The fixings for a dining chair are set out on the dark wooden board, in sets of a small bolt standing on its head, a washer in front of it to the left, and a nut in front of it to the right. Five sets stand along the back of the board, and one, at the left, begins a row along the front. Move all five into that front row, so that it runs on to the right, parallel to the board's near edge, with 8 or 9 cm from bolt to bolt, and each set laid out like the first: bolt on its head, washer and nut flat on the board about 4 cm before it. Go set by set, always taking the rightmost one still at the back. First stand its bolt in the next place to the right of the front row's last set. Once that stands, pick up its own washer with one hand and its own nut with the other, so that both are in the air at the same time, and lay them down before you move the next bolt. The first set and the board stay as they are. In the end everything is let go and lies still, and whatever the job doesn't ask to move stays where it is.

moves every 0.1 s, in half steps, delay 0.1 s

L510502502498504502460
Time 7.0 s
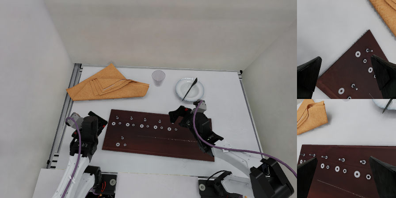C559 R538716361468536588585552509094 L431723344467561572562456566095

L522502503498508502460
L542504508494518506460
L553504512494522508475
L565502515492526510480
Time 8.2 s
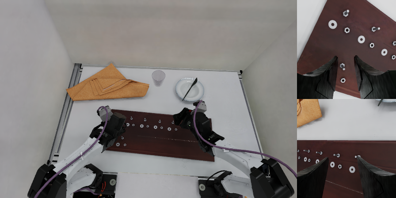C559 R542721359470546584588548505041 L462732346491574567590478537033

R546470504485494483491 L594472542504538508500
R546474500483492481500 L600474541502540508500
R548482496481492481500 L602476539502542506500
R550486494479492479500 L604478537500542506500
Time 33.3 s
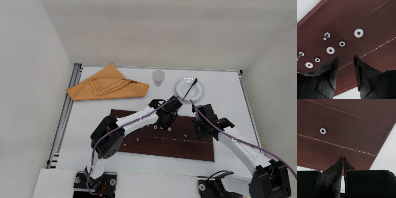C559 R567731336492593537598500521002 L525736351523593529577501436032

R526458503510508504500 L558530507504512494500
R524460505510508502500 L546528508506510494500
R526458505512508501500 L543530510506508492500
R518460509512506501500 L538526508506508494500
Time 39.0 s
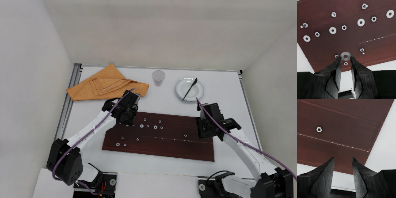C559 R566728337490592539597501523031 L474719350514590541596498472019

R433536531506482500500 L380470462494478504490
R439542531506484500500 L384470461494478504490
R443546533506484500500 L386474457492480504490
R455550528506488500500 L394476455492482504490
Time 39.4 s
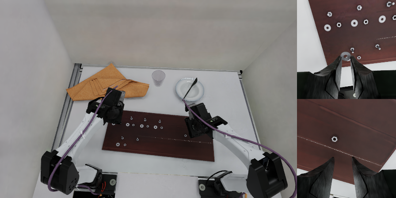C559 R556735341486592537594501533031 L458715349509590543599498484019

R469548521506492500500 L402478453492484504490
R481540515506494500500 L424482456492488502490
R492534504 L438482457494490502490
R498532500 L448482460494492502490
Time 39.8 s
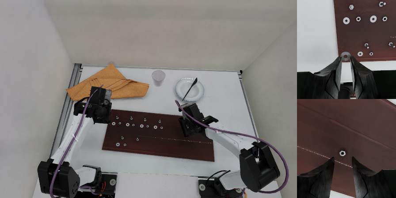C559 R551740344484591539593501536031 L446713348505591541600498492019

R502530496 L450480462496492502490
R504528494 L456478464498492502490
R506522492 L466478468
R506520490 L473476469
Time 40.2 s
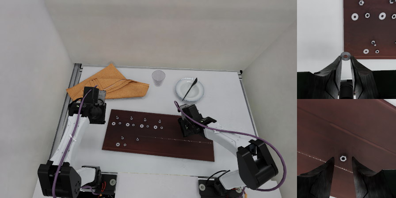C559 R551743345483590540593502536031 L441713347503592540600499496019

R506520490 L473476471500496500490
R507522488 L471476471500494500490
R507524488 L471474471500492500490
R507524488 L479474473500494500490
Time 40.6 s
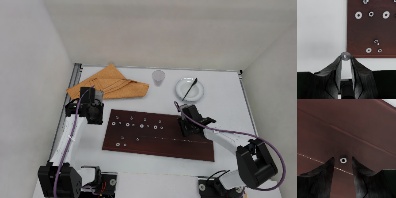C559 R551744345483590540593502536031 L438713346503592539600498497019

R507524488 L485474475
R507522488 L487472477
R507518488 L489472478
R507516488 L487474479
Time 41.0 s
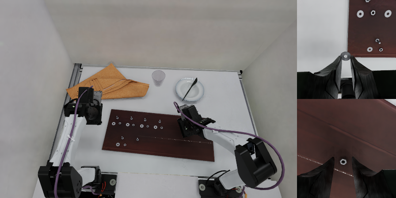C559 R551745345483590540593502536031 L438713345503592539600498497019

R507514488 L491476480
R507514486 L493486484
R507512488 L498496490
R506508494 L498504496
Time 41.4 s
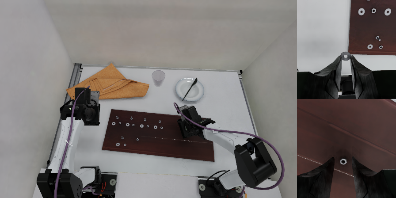C559 R551746344483591539593501537031 L436709343502591540600498499019

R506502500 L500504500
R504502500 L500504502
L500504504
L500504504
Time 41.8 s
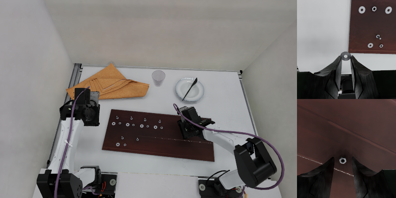C559 R551747343484591539593500537031 L436709342502592540600498499019

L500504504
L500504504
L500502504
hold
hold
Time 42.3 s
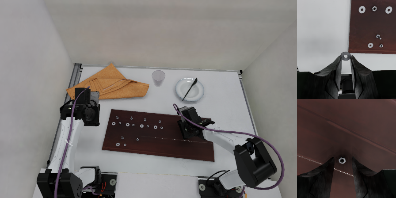C559 R552747343484591539593500537031 L436710342502592539600498499019

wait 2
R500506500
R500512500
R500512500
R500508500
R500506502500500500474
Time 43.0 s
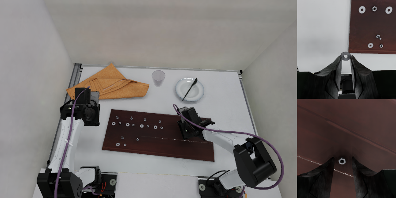C559 R552748343484591539593500537031 L436710343502592539600498499019

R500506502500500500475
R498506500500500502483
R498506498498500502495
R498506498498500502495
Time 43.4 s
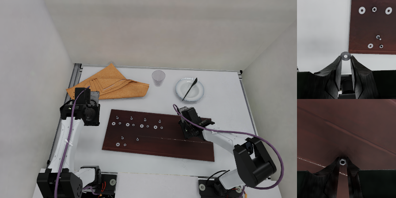C559 R552748344485590540593499537011 L436709343502592540600498499019

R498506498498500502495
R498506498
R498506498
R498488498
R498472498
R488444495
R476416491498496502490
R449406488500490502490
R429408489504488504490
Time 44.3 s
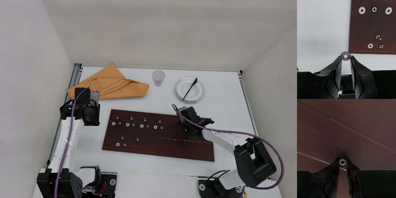C559 R549743343485591538592499540011 L436709343502592540600498499019

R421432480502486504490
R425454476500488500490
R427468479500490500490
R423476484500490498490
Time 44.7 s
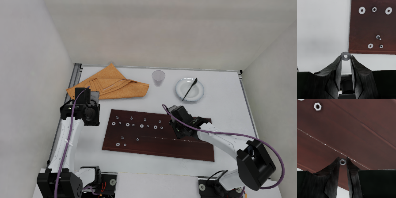C559 R535737339478591536586501551011 L436709343502592540600498499019

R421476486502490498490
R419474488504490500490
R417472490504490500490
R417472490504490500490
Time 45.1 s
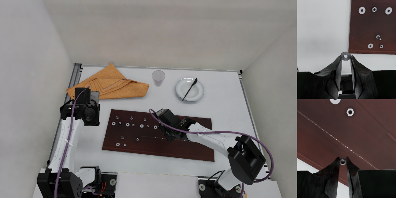C559 R523737335476591533581500559011 L436709343502592540600498499019

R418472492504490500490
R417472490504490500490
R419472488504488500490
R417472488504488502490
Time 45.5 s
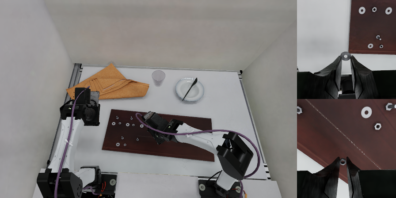C559 R509737332473591530575500566011 L436709343502592540600498499019

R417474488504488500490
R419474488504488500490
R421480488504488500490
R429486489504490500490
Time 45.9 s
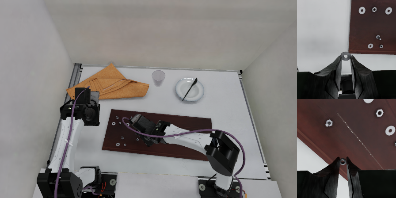C559 R495738329470591528568500573011 L436709343502592540600498499019

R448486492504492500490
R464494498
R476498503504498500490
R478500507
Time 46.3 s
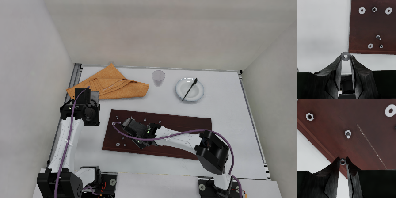C559 R490741326470592526565500576011 L436709343502592540600498499019

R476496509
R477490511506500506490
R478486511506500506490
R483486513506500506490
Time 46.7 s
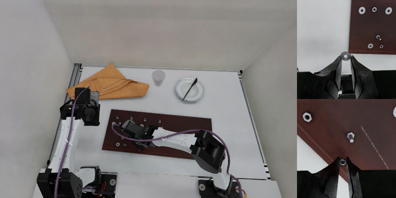C559 R488745326471592525564499577011 L436709343502592540600498499019

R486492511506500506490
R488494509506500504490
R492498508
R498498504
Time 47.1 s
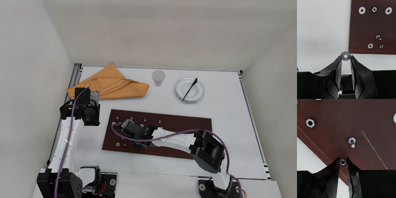C559 R487745327468591527564500576011 L436709343502592540600498499019

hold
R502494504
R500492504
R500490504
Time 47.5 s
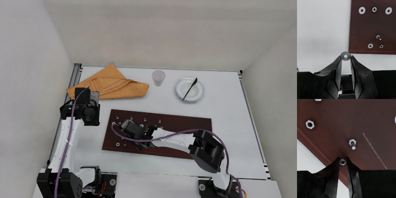C559 R487746327468591527564500576011 L436709343502592540600498499019

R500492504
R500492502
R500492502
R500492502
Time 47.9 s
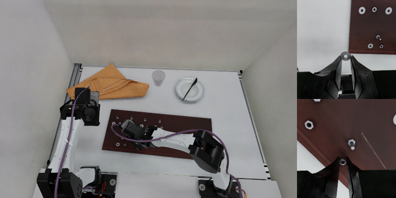C559 R487746327469591528565499576011 L436709343502592540600498499019

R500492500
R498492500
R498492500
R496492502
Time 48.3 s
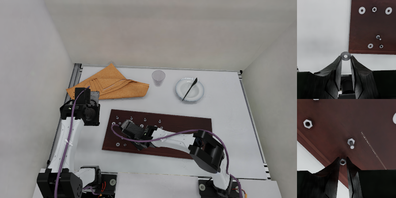C559 R487746327470591528564498576011 L436709343502592540600498499019

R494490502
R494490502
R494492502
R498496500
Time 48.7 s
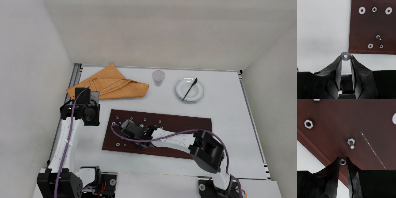C559 R487745327469591528564498576011 L436709343502592540600498499019

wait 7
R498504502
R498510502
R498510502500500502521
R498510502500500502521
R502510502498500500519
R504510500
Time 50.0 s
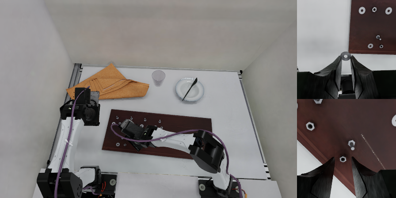C559 R486745328468590529564499576031 L436709343502592540600498499019

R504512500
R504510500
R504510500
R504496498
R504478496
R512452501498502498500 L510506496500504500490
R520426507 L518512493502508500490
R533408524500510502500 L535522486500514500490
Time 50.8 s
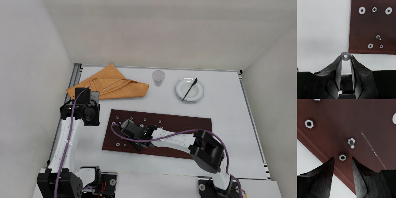C559 R488745327471592527564498577031 L437709343502592540600498498019

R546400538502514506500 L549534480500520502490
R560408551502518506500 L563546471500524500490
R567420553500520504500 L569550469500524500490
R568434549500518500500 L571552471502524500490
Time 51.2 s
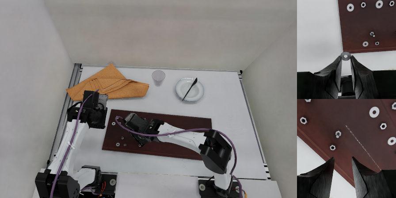C559 R494733333470590531570499571031 L446714340508592538599498484019

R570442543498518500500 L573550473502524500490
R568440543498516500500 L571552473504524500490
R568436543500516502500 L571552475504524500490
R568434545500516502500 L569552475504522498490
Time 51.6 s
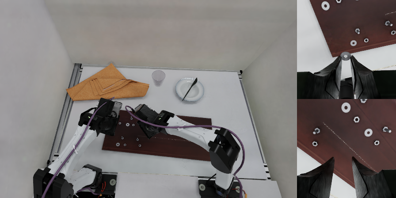C559 R504728340475591532576499565031 L459721335514592536594499467019

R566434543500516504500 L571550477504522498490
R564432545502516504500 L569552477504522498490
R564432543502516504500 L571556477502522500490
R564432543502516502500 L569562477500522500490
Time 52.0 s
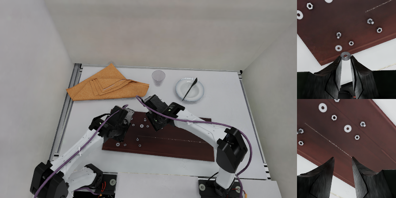C559 R514722347477591534582499557031 L470727331521591535588499452019

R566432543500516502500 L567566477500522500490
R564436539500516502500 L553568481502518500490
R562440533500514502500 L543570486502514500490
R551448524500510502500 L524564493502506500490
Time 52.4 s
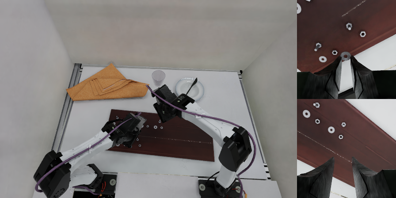C559 R523716355481591537587499549031 L480736327524592531580499440019

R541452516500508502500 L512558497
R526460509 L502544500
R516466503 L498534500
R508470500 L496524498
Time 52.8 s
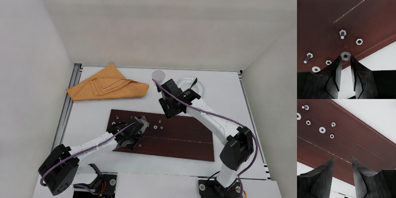C559 R527713357482591537588498547031 L482742328525591532580499439019

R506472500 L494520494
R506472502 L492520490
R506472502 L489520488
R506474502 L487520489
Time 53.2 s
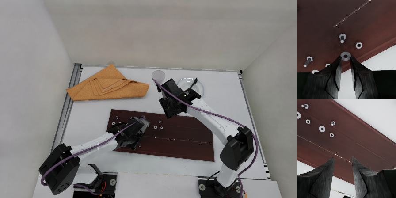C559 R527712357482591536588499547031 L483742328527591533580499440019

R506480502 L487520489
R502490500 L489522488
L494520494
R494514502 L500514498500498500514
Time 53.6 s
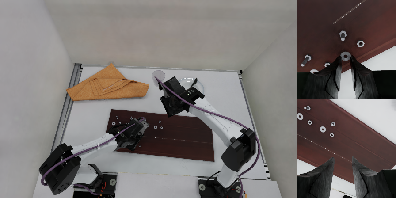C559 R528709357481591538589499546031 L481745327524592532580499440019

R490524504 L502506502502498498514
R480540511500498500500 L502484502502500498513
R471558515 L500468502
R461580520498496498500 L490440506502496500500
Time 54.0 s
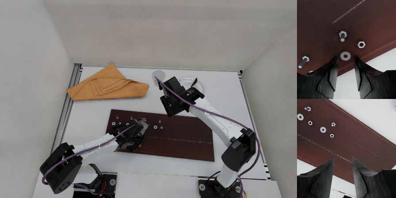C559 R527709359480590540589500546031 L481746327524592532580499441032

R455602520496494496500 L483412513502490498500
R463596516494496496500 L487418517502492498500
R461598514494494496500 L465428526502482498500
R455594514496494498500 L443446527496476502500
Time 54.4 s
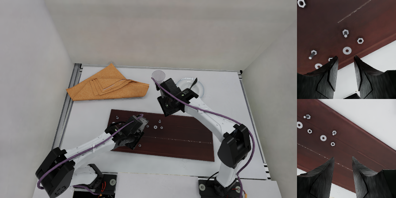C559 R524718362480590539589500546031 L481736329525590535582499443032

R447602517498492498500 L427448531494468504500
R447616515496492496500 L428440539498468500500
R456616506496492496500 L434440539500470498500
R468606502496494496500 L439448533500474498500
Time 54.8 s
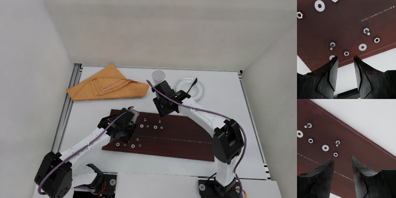C559 R518728366479590538588500548031 L470731336517591537592499460032

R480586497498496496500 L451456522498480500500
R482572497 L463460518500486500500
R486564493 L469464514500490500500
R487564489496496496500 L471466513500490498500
